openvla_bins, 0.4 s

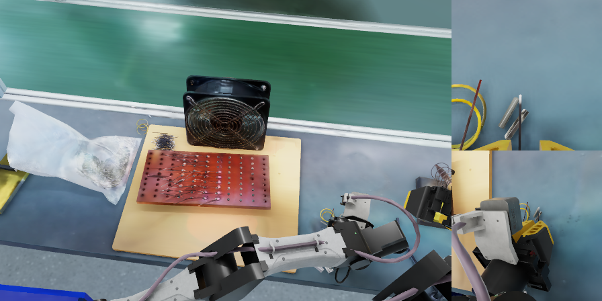R 391 117 810, -39 -2 92, 85 38 37, 94. L 287 178 1016, 14 -17 97, 98 15 -12, 12. Camera 968, 0 -55 -84

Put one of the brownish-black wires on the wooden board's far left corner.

128 128 128 128 128 128 255 126 134 136 127 124 130 29
